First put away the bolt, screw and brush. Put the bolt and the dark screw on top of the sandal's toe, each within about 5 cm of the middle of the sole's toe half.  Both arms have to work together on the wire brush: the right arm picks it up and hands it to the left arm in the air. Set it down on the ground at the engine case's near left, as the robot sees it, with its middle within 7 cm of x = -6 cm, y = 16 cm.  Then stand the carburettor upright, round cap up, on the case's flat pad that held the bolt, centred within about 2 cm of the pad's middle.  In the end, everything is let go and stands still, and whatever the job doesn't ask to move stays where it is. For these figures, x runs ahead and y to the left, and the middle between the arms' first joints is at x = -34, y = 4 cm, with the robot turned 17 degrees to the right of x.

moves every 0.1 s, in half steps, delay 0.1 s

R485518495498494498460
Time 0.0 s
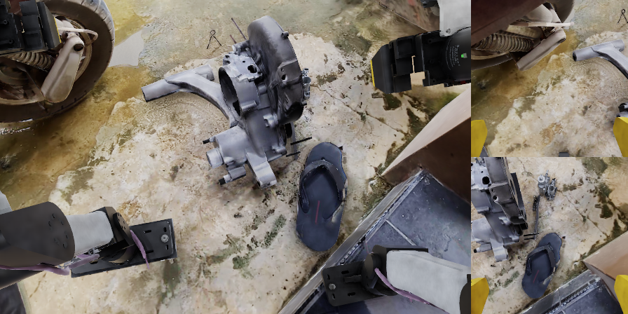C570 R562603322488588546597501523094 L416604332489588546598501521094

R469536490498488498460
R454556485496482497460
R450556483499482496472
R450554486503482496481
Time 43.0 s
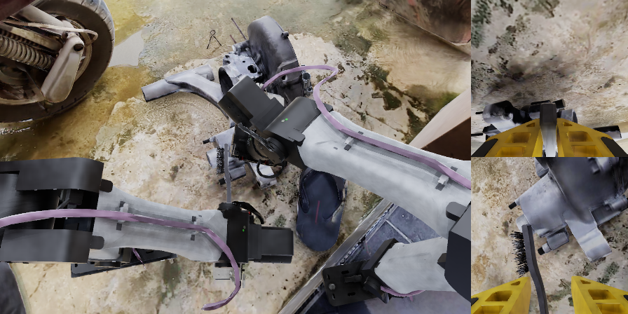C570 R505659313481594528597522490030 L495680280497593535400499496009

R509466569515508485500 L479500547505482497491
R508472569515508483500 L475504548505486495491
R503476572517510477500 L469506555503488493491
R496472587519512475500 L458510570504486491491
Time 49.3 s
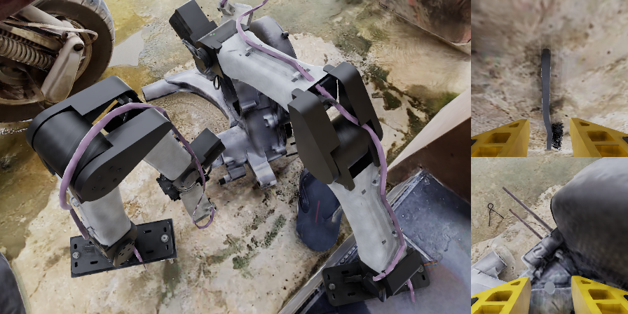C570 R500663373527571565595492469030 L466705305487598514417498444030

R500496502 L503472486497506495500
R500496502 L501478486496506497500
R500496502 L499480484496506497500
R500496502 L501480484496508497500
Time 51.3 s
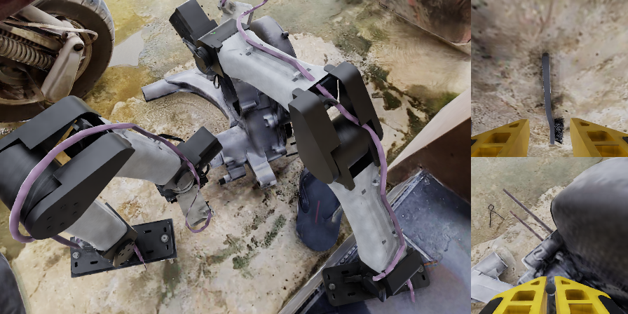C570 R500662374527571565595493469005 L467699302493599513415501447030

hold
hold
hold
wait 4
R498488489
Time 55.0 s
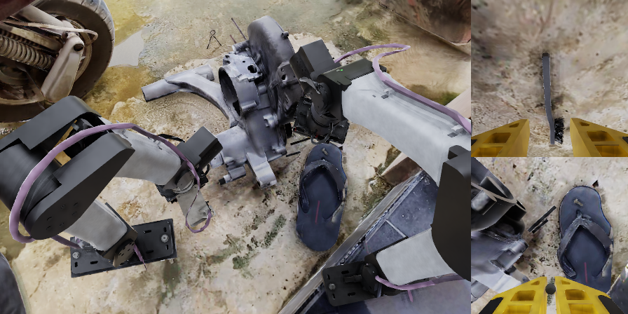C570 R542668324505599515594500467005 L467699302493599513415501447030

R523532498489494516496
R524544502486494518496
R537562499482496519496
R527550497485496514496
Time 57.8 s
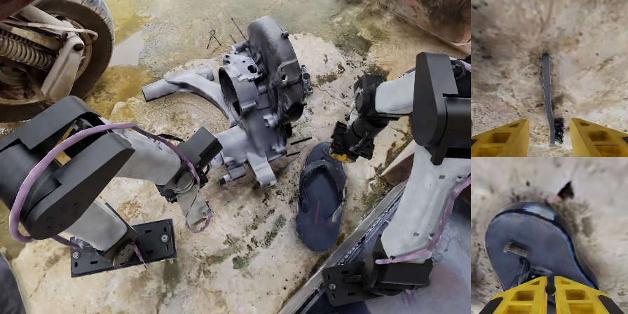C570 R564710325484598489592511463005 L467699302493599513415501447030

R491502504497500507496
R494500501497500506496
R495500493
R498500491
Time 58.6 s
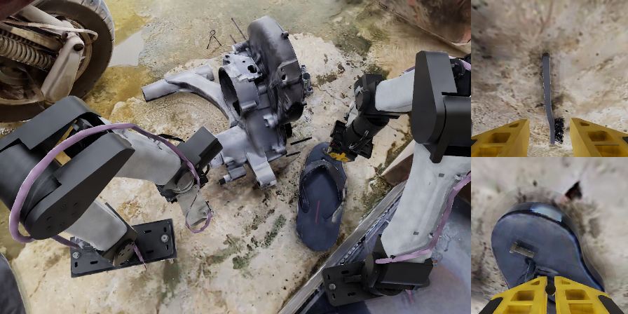C570 R563710326481597488592513462005 L467699302493599513415501447030

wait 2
R500506500
R502512500
R502516500
R502518502
R503516507
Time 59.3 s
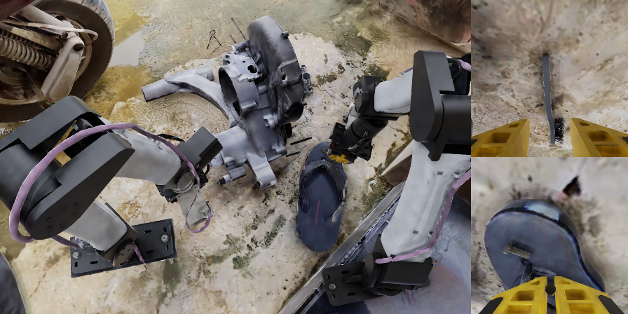C570 R563711325481597486592513462005 L467699302493599513415501447030

R502512509
R503512507
R502514509
R503516507
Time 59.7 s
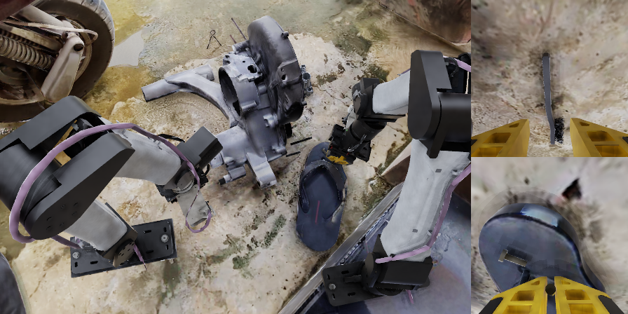C570 R563713325481597487592513462005 L467699302493599513415501447030

R503518507
R503512507
R500500500500500500496
hold
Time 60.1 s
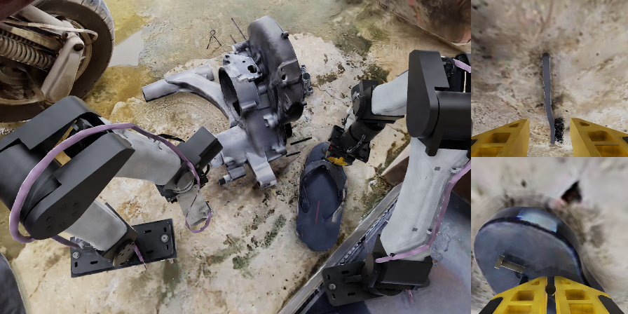C570 R563715325481597486592513462005 L467699302493599513415501447030

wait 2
R500500500500500500514
R500500500500500500508
R500502500500500500505
R505502497
R504502499
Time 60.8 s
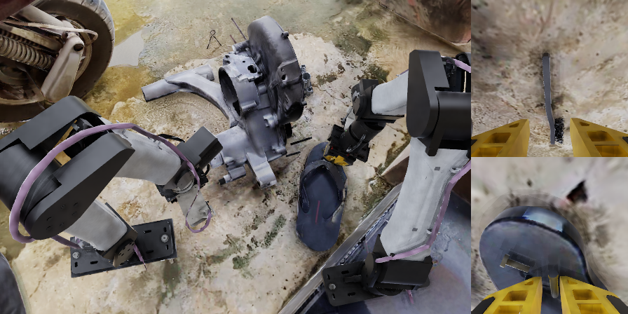C570 R562714325479597487591515462013 L467699302493599513415501447030

R504502499
R505502497
R504502499
R504502499
R502502498
R502502498
R502502498
R502502498
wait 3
R506486503505496497500
R506472509509494496500
R508456520519486495500
R508438532528480493500
R502422555538472495500
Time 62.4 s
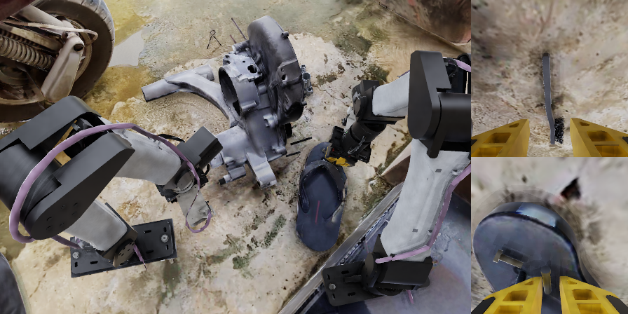C570 R564713324482598488593513466013 L467699302493599513415501447030

R495414579547468499500
R484412595551462499536
R475414601549460501536
R462422603545460500518
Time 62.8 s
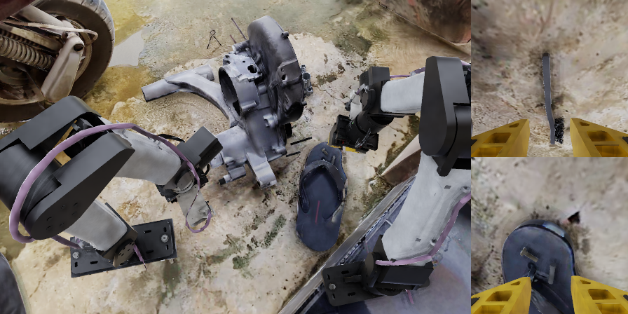C570 R565704332486599503597514481039 L467699302493599513415501447030

R455424612544462502500
R456428606542468504500
R453432607542470504500
R449436608540470503500
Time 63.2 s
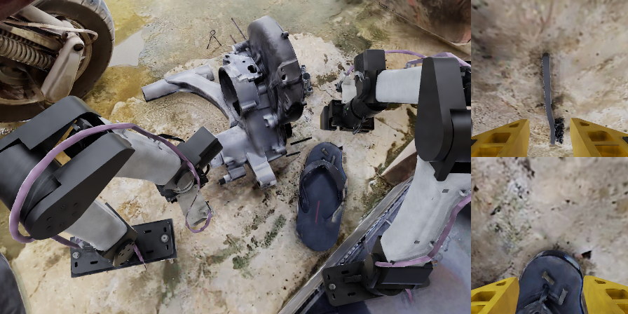C570 R561698343486598514599514500048 L467699302493599513415501447030

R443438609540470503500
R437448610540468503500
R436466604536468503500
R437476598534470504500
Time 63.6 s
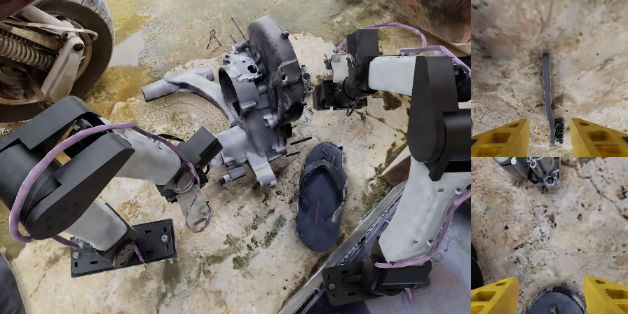C570 R555692357485595528598511515048 L467699302493599513415501447030

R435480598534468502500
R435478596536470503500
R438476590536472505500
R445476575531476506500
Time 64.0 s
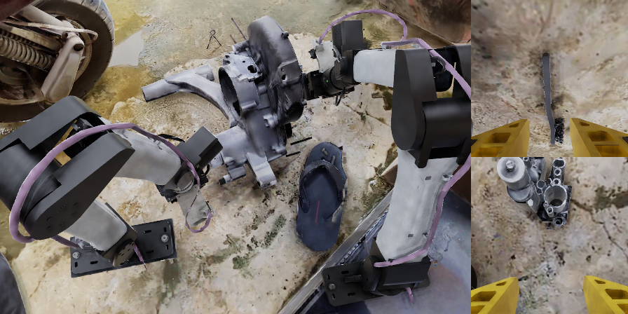C570 R549694368483592536595507529048 L467699302493599513415501447030

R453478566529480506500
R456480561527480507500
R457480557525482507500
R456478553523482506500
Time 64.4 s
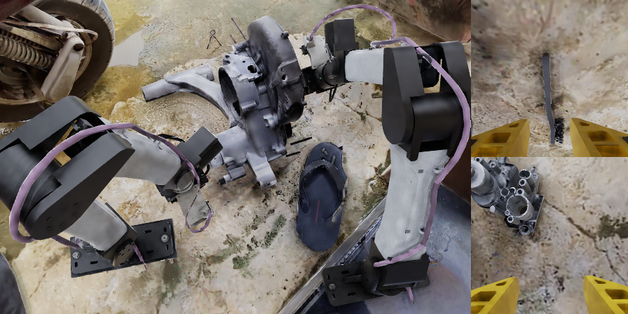C570 R546696374481589541593503536048 L467699302493599513415501447030

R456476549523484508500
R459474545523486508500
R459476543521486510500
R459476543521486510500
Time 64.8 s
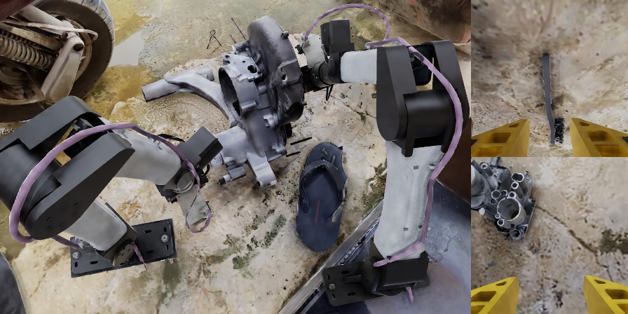C570 R544698377481588544591500540048 L467699302493599513415501447030

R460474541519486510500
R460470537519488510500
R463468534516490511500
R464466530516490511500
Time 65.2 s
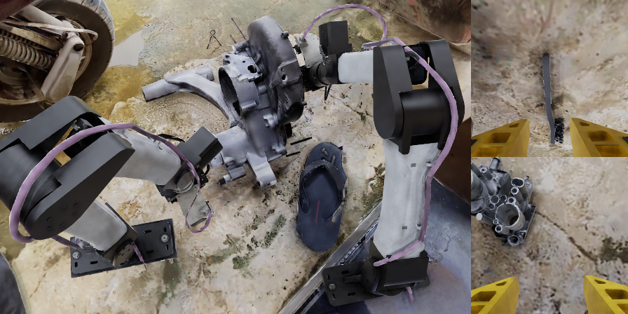C570 R544699379480587546591498542048 L467699302493599513415501447030

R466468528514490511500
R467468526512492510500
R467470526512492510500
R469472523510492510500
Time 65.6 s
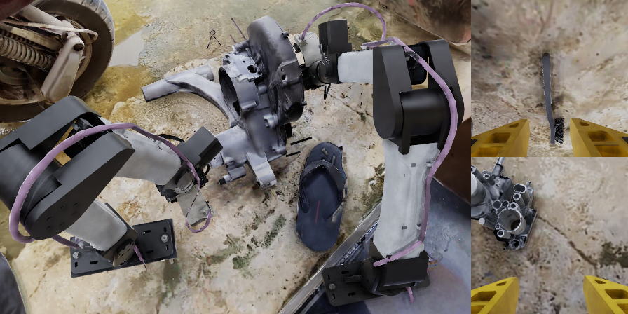C570 R543698380479586547590498544048 L467699302493599513415501447030

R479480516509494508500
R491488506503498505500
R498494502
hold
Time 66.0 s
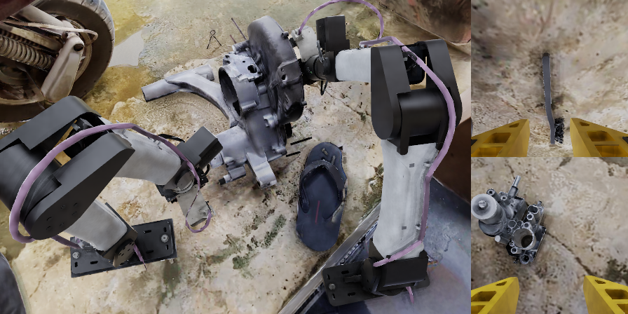C570 R539696382474583550589500546048 L467699302493599513415501447030

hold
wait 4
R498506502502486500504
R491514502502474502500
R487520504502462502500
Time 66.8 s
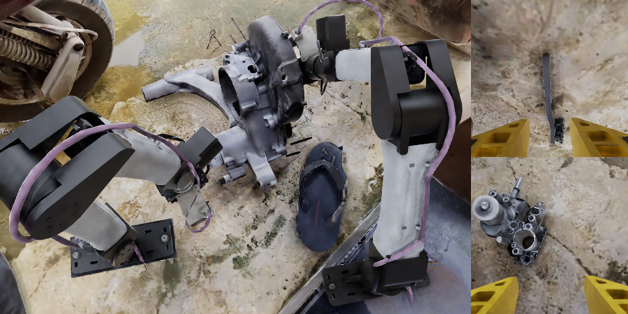C570 R538695383472582550587500548050 L467699302493599513415501447030

R488534498500456502500
R490544490498452502500
R489546484496450501500
R485542483498450502500
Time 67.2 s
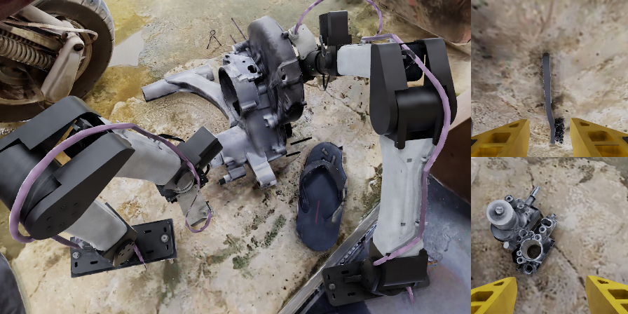C570 R536697385462580546576499565051 L467699302493599513415501447030

R485538483498454502500
R487534481498462502500
R489534482496466501500
R492534480494470501500
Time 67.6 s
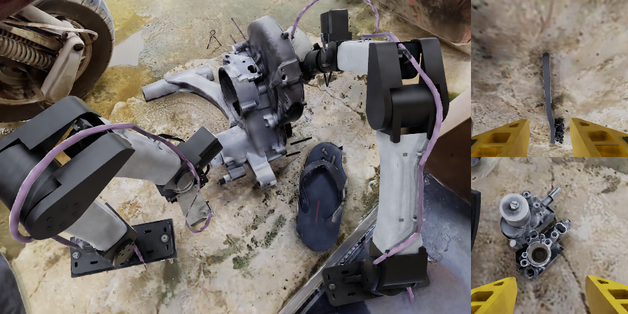C570 R534699386453579539562498579051 L467699302493599513415501447030

R491536482493470503500
R494536479493474503500
R496534477493480503500
R500530476491488502500
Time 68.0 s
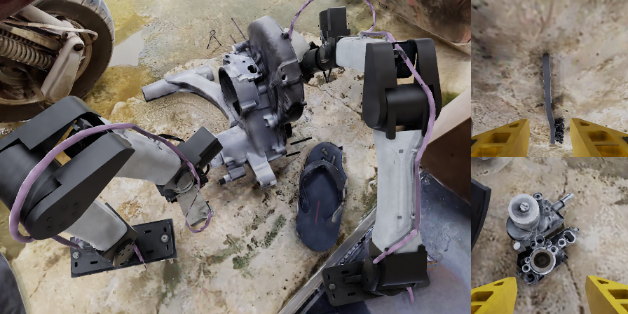C570 R532701387448579534551497586051 L467699302493599513415501447030

R502524478491492502500
R503522482493496503500
R503520484493496503500
R505522485493498503500
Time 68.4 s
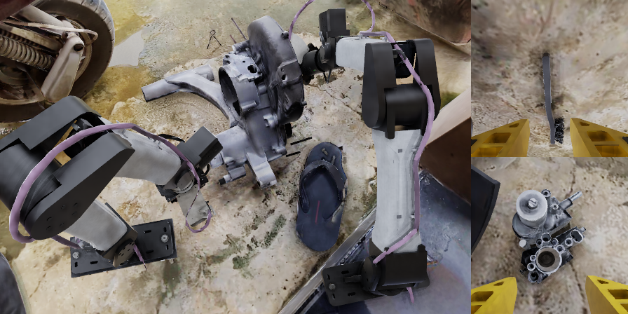C570 R532702386447579532548497588051 L467699302493599513415501447030

R505520485492498500500
R502516488494500501500
R500508492
hold
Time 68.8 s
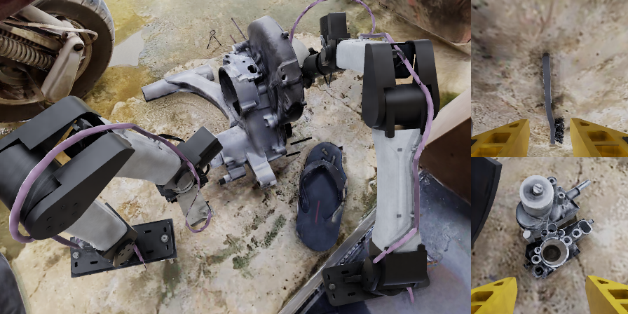C570 R532705384446579529548500588051 L467699302493599513415501447030

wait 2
R491514506
R486524512
R483528515
R483526515
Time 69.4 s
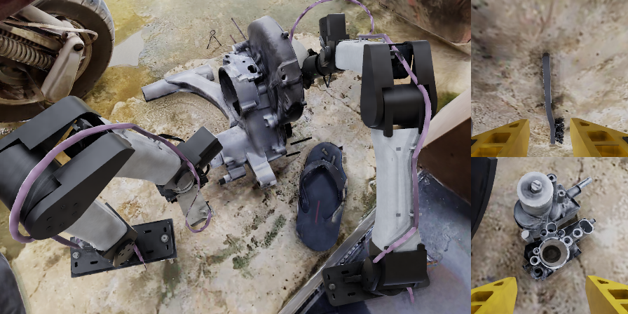C570 R532707384446579528548501588051 L467699302493599513415501447030

R479518516
R478512518
R483506517
R485508515
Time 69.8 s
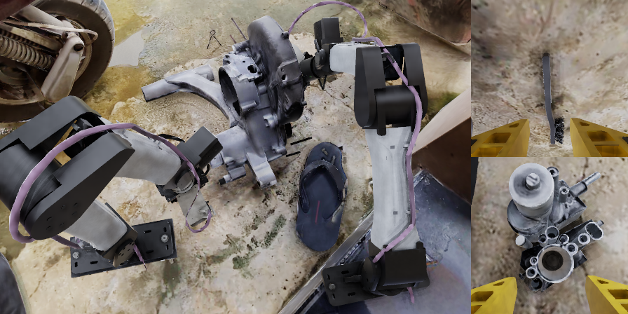C570 R530711385446579527547502588051 L467699302493599513415501447030

R487510516
R487512516
R485512515
R488508512
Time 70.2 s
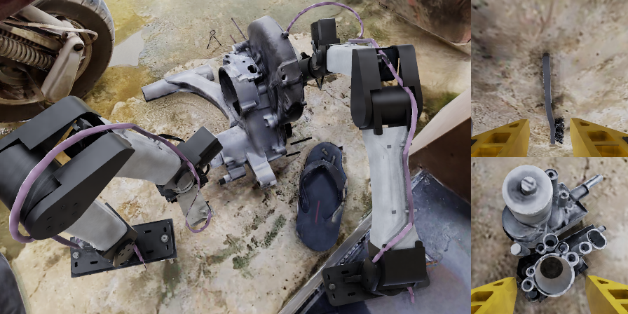C570 R529713386445579527547502588051 L467699302493599513415501447030

R490504512
R492502511
R494500511
R492500511
R492500511
R494500509
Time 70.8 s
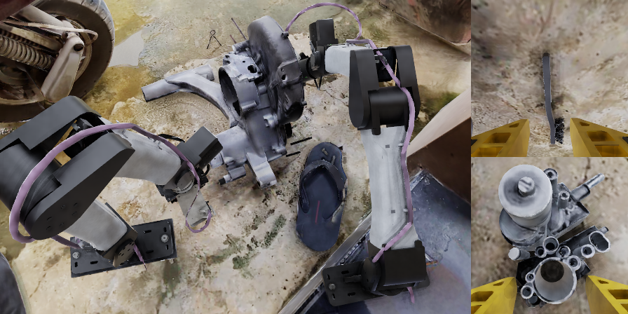C570 R528713387445579527548502588052 L467699302493599513415501447030

R495502507
R497502506
R499502504
R501502504502500498460
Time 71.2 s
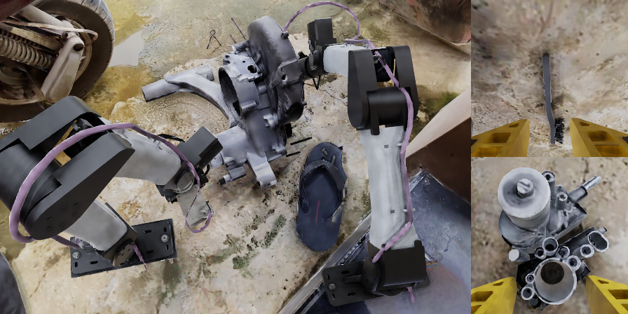C570 R527713387446579528548502588052 L467699302493599513415501447030

R501502504502500498460
R498504500500498498460
R500504488496498499486
R504498491
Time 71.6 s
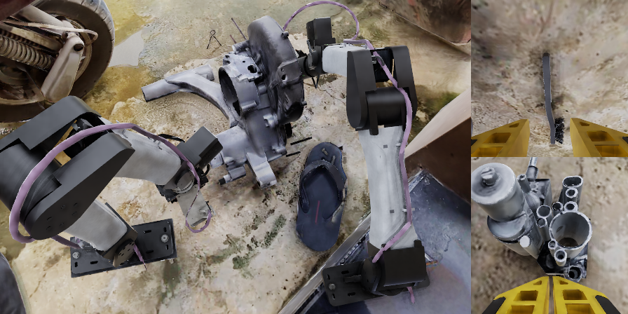C570 R526714389446579530548499588001 L467699302493599513415501447030

R500500500500500500500
R500500500
hold
hold
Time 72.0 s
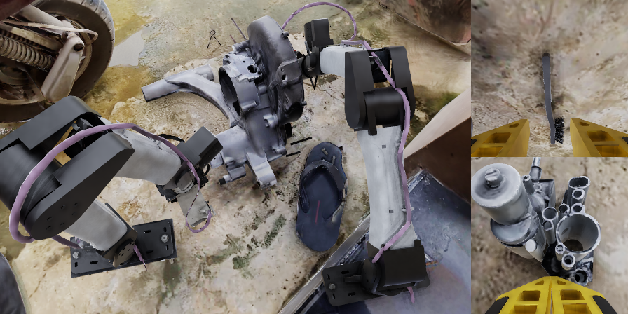C570 R526714388447579530548499588000 L467699302493599513415501447030

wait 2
R514498492
R525496486
R529496487500496508540
R526494491505494517540
R523488506511490527540
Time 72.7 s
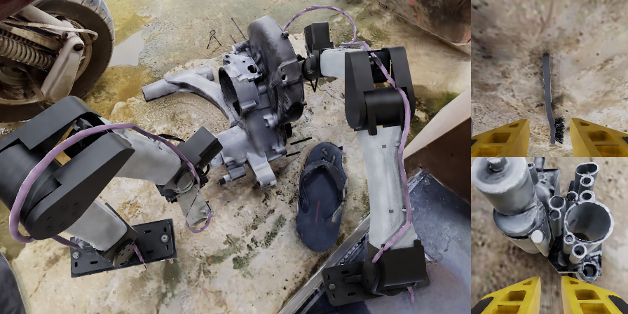C570 R527716387446579529547500588027 L467699302493599513415501447030

R515488515514488533540
R508494514515484537540
R500498512515482541529
R497492514517482542513
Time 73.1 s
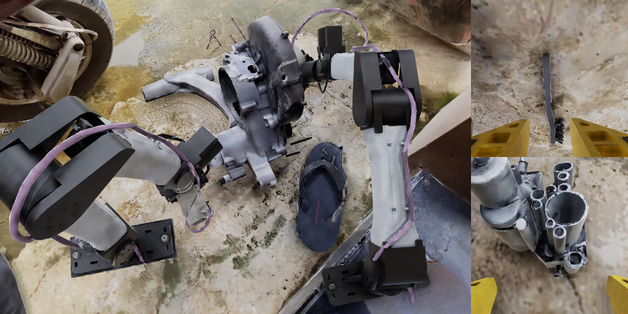C570 R530716390435569532545501589086 L467699302493599513415501447030

R497484518519482542505
R499478518519482542500
R499476518517482540500
R502478511512486533500
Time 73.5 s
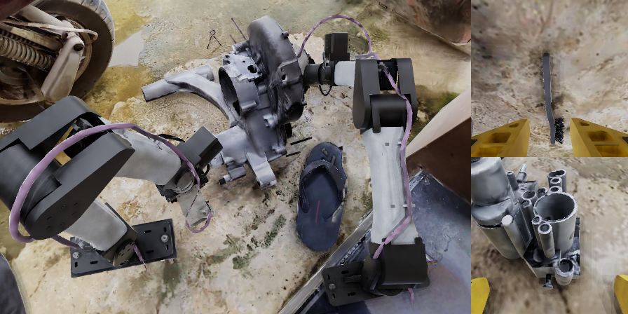C570 R529718393422554533539501592094 L467699302493599513415501447030

R503480507510486532500
R505482507510486534500
R505482507509488530500
R508484500504492523500
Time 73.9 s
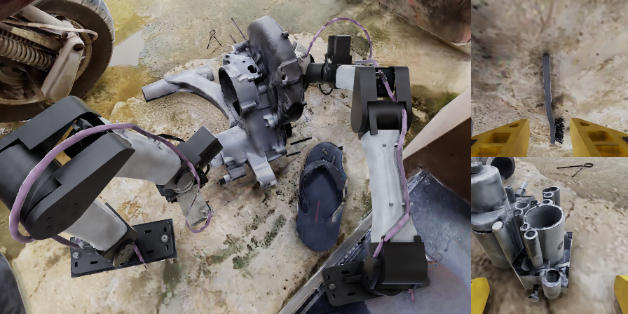C570 R528718396414541532534500594094 L467699302493599513415501447030

R509482496501494516500
R507478497502496511500
R508482500500496508500
R511486498499498506500
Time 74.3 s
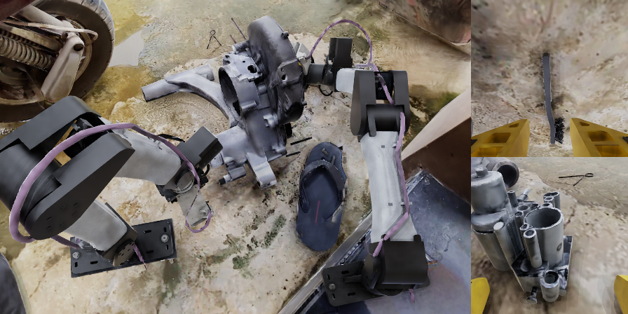C570 R528718396412535530532500595094 L467699302493599513415501447030

R511488498
R509494498
R505496497
R498498498
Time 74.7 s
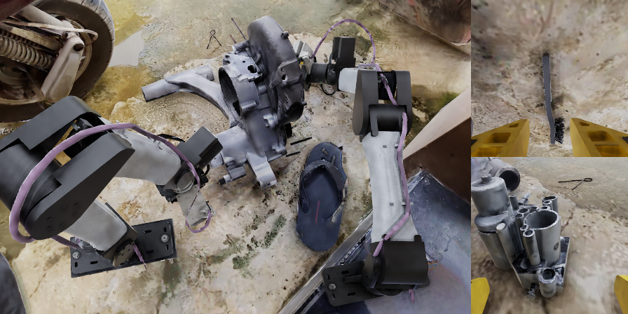C570 R530716396411533530532500595094 L467699302493599513415501447030

R496498497
R496498499
hold
hold
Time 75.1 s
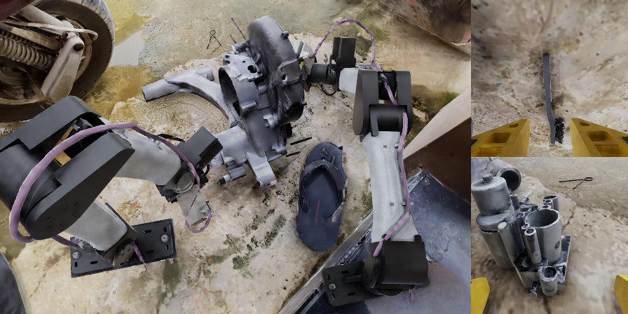C570 R530716395410533530532501595094 L467699302493599513415501447030

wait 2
R502496502
R502494502
R502494502
R499494504
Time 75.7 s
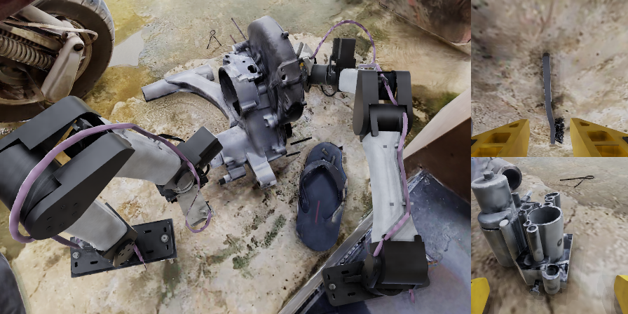C570 R530717395410533529532503595094 L467699302493599513415501447030

R501490506
R500490508
R501490506
R501490506
R501490506
R501492506
R501492506
R501496504
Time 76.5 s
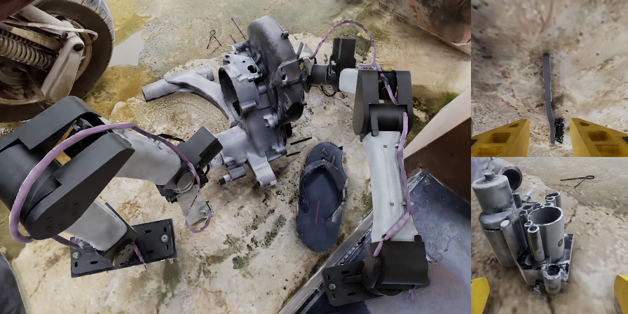C570 R530717395410533529532502595094 L467699302493599513415501447030

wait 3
R495500503502498500500
R489500504
R483500503504496503500
R480508496
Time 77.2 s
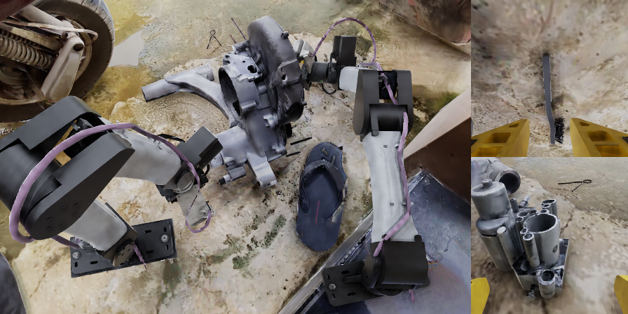C570 R530715396410533530532501595094 L467699302493599513415501447030

R475512493499496504500
R473516491499494504500
R473518491499494504500
R478522490499494504500
